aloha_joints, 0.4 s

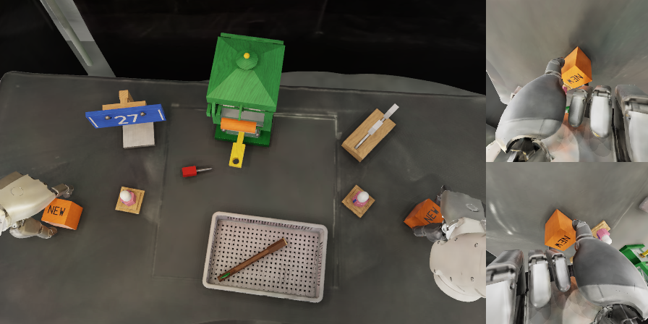R joints 128 -19 -103 110 -12 -43 -11, 404 -369 54, 1 0 -100, -74 68 -1, 65, tips -57 -57 201, -54 -135 201, -25 -77 96, -5 -80 91, 13 -87 82. L joints 93 -76 -35 87 -109 -6 13, 410 401 54, -1 0 -100, 98 -21 -1, 64, tips -53 59 198, -53 135 199, -25 77 98, -4 79 93, 14 85 83. Camera 237 13 950, 30 0 -95, 1 -100 0
[1.622, -1.327, -0.607, 1.524, -1.896, -0.096, 0.230, 0.68, -0.053, 0.059, 0.198, -0.053, 0.135, 0.199, -0.025, 0.077, 0.098, -0.004, 0.079, 0.093, 0.014, 0.085, 0.083, 2.239, -0.328, -1.795, 1.913, -0.202, -0.754, -0.193, 0.69, -0.057, -0.057, 0.201, -0.054, -0.135, 0.201, -0.025, -0.077, 0.096, -0.005, -0.080, 0.091, 0.013, -0.087, 0.082]

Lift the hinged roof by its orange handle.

[1.650, -1.354, -0.598, 1.551, -1.906, -0.063, 0.240, 0.72, -0.053, 0.059, 0.198, -0.053, 0.135, 0.199, -0.025, 0.077, 0.098, -0.004, 0.079, 0.093, 0.014, 0.085, 0.083, 2.283, -0.322, -1.807, 1.938, -0.203, -0.737, -0.193, 0.71, -0.056, -0.057, 0.201, -0.055, -0.135, 0.201, -0.025, -0.077, 0.096, -0.005, -0.080, 0.091, 0.013, -0.087, 0.082]
